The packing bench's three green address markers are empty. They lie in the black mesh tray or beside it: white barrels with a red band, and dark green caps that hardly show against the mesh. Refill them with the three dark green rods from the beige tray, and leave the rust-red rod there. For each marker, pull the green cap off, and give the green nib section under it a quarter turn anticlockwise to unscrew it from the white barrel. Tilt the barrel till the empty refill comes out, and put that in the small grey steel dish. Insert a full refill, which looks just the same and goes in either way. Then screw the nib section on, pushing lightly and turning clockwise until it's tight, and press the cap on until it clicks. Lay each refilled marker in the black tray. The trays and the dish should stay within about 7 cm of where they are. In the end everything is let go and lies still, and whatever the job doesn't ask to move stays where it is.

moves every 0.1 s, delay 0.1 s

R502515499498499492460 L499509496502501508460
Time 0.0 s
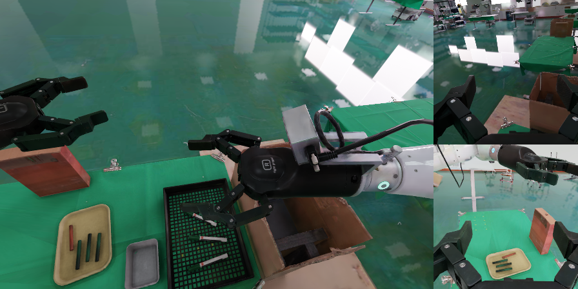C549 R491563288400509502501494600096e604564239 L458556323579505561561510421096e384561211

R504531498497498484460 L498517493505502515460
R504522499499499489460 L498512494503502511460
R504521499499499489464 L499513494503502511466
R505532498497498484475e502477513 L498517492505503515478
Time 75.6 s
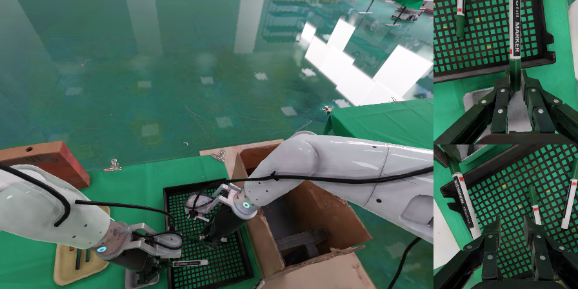C549 R503663292466594494525516596029e577547269 L478668274530595498505496400014e413539250

R508508510505492490500e474499509 L519527493500491502490
R508508509504492490500 L521527490500492501490e515521502
R506509509504492490500 L513530493502496501490e509528496
R507512510505492489500 L507534496503499501490
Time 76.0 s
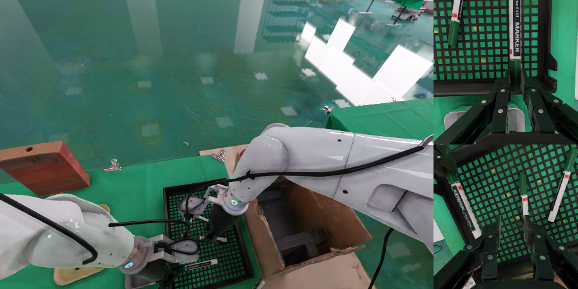C549 R506667295480598496516507598029e567547273 L486679272528596503518497402014e419545252

R507512508504492490500 L505532496502499500490
R504507505502495494500 L502519497
R503511503501497497500 L499512497
R503516503501498498500 L499510498e499516493
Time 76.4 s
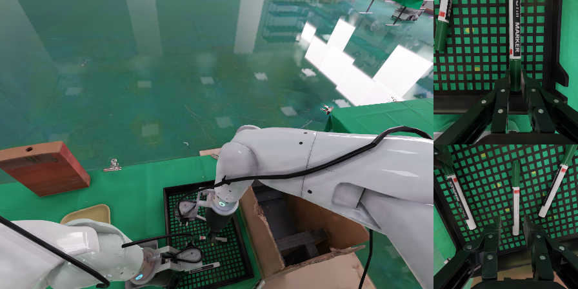C549 R508671298490600499508502600029e557547275 L488689272528596506519500402014e422554250

R503517501501499498500 L499510496e498517492
R501514501501499498500 L496510496
R502511501 L496508497
R502509501500498499500 L499506496
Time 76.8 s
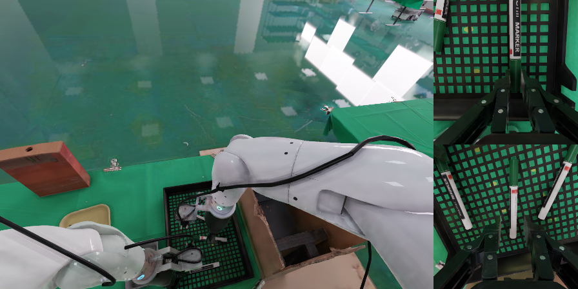C549 R509677299493600500507501600029e554550274 L488692272528596506519500402014e422558248

R502508501 L501505496
R501508500 L500505496e499510494
R501508500501499499500 L499505497e498511493
R502508501 L497506497
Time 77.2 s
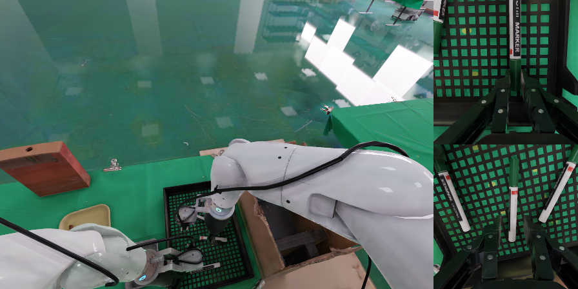C549 R509680299494600500506500600029e553552274 L489693272529596506519500402014e422561246

R501504500 L497504497
R501501500 L498502496
R501501501e498505498 L499501495
Re498505498 L500501495
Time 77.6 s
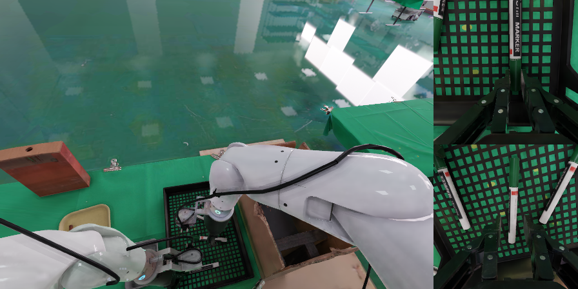C549 R509681299494600501505500600029e552553273 L488694272528596506519500402014e422562246

L499501496
L499502496
L499501497
hold
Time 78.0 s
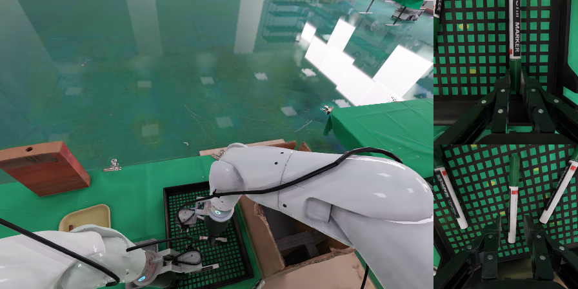C549 R509681299494600500505500600029e552554273 L488695271528596505519500402014e422562246

hold
hold
hold
hold
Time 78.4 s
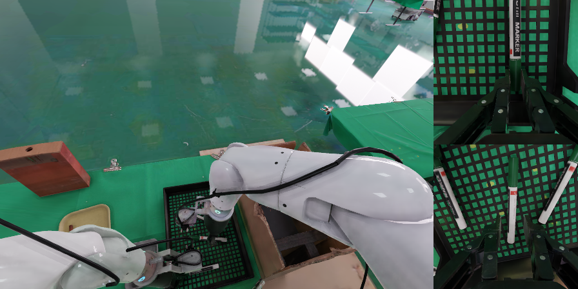C549 R509681299494600501505500600029e553555273 L488695271528596505519500402014e422562246

hold
R504511500500500502500 L500500500501500500514
R507523501500500504500 L500500500501500500511
R509526500500501503500 L500500501500500500508
R504522499
R499516500 L500485500
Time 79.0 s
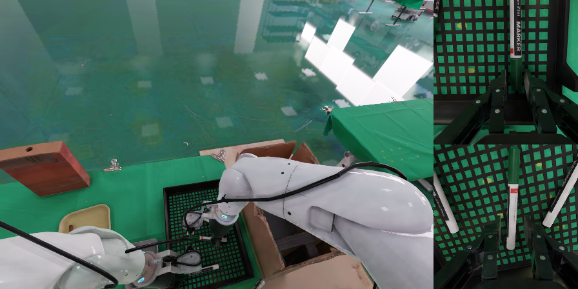C549 R512689300491600501505499600029e555559271 L488695271528596506519500402023e421562246

R497512499 L499470500e489487502
R496509499 L497470502500501501500e489488501
R497506499 L495471501498501501500
R497503499 L494467499496501500500
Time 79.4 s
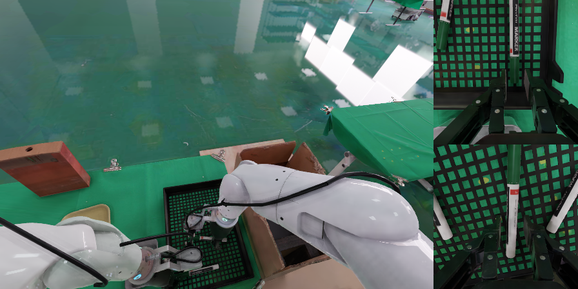C549 R512694300491600501505499600029e554563269 L488684271528596504519499402023e418557247

R497502499 L494470500496501500500
R497501499500500501470 L491481501499508500509
R497500499500500501470 L488488502502515501509e494495499
R498500500500500501483 L484490504503516501506
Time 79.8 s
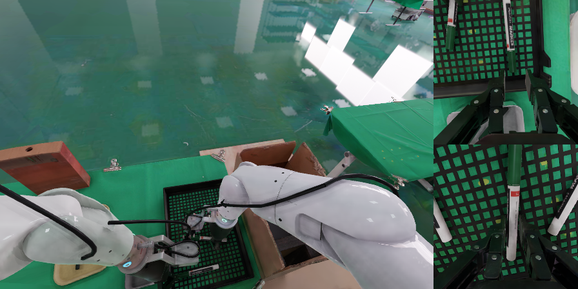C549 R512695300490600501504499600015e553563269 L485674271528596499508497400028e416550249

R499500500500501500488 L486489505503517501500
R499500500499501500488 L485489505502517501500
R499500500500500500488 L487488505503517501500
R500485500 L489491503502514501500
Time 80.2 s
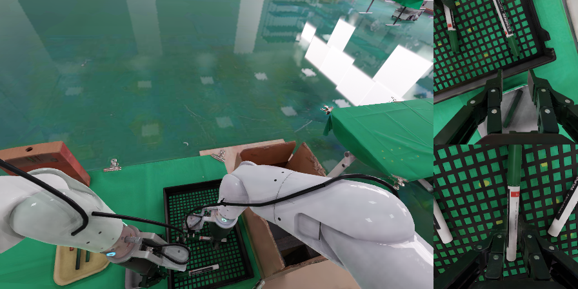C549 R511695300490600501505500600013e553562269 L479670273526596497481502402032e414548249

R501470500 L490492503502512501500
R504463505 L491493503502510500500
R504475504 L495495502501506500500
R500476501498502502490e510492502 L492495502501507501500
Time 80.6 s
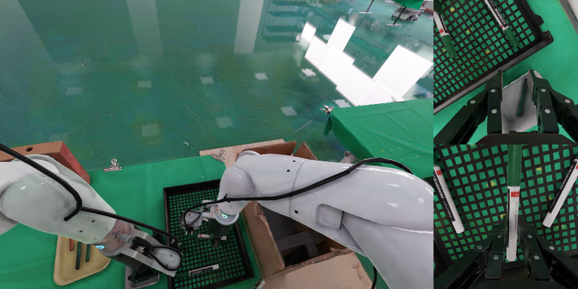C549 R511684299490599501505500600013e558557272 L475666274525597495464504407032e414545249

R494470497496505504490e513490502 L492493503502512501500
R491467499497506505490 L492493503502511500500e500500500
R485473495495509508490 L490491503502513500500e499500500
R481479492492512511490 L485491504502516501500
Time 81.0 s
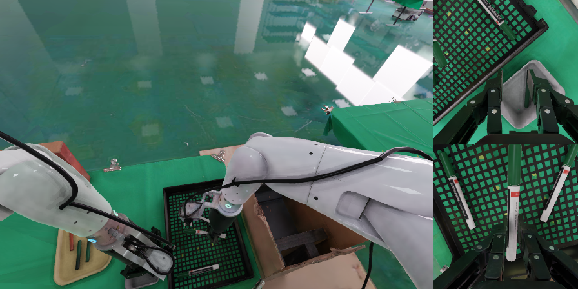C549 R507673298483599497511505599013e563553272 L472664275523597494449507414032e413544249

R479486491491514512490 L485490505503517501500
R479491490491514511490 L487489505503517501500
R479493489491513511490 L486489504503517501500
R478493490491513512490 L486488505503517501500
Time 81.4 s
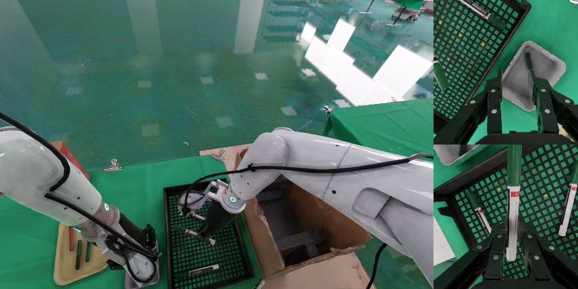C549 R498667294466594491527519594013e569554270 L466660277520598493428510432032e413541250

R478493490491513512490 L487488504503517501500
R478493490492514512490 L486489504503517501500
R478493491492514512490 L486489504503518501500
R479493490491513512490 L486489505503517501500
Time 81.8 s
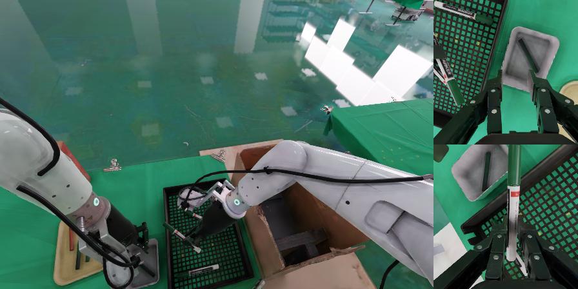C549 R488664290448585488539536585013e574559266 L460655279517598492412511455032e413538250

R478493491491513512490 L486489505503517501500
R478493491491513512490 L486489504503517501500
R478493491491513512490 L486489504503517501500
R478493491491513512490 L486489505503518501500
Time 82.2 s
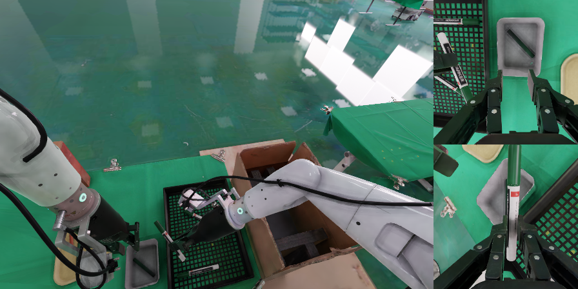C549 R479661286432573490546553571013e580566259 L455650281513599493403512481032e412534250

R478493490491513512490 L486489505503518501500
R478493490491513512490 L485489505503517501500
R479493490491513512490 L484489505503517501500
R479493491491514512490 L485489505503517501500e496485498
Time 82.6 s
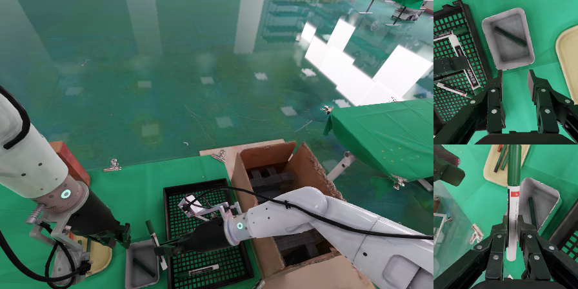C549 R469658282419558496547569555013e583575250 L449646283511599494401511509032e411531250

R478494490491514512490 L485489505503517501500e495484498
R478494490491513512490 L486489505503517501500
R477493490491513512490 L492493503502509501500
R476492490491513513490 L497498500
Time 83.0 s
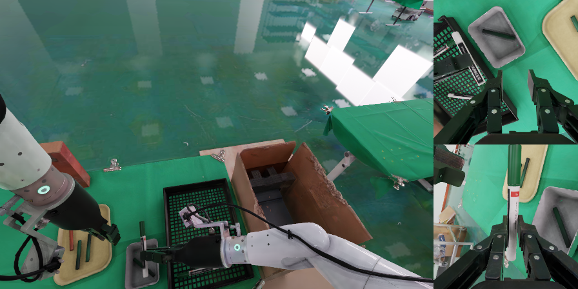C549 R461655279410543507543582538013e584585238 L444642285508600496406509533032e409526249

R476492489491513513490
R476493489490513512490
R476492489490513513490
R475491490491513513490 Le500493500
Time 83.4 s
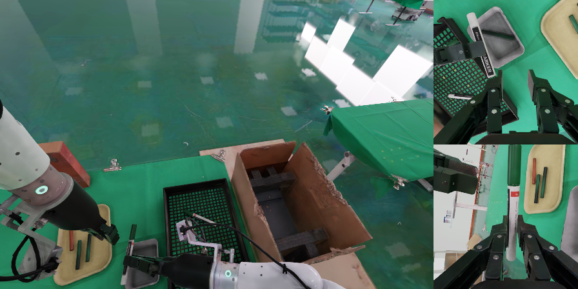C549 R451652275406529520532592521013e580594223 L444641285508600496406509534032e409526249

R485496493493508508490 Le501492500
R486496494494507507490
R487495497495509508490
R484495491494508508490
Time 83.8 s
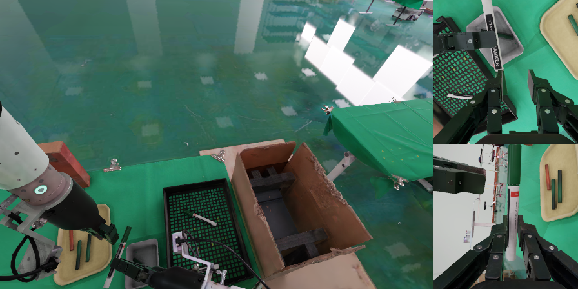C549 R445650273407519530523597510013e573600211 L443641285508600496406508533032e409524249

R490496496495505505490
R492496498497504504490
R493497499497504504490
R491497496496504505490
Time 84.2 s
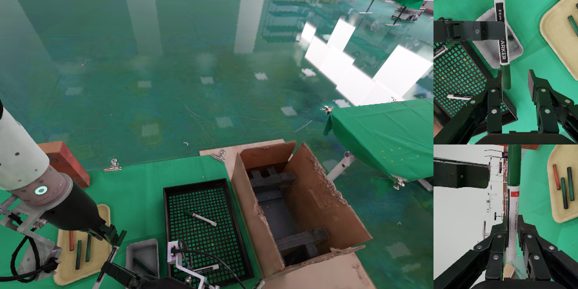C549 R441649271408514536516599503013e566602203 L443641285508600496406508534032e409524249

R492496498497504505490
R492497498497504504490e491502493
R492496498497504504490e492501494
R494499497497503503490
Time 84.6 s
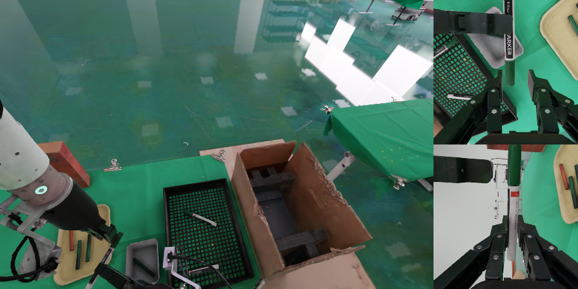C549 R438648270409510541511599499013e562603200 L443641285508600496406508534032e409524249

R497500497498502502490 Le501495500
Le501495500
hold
hold
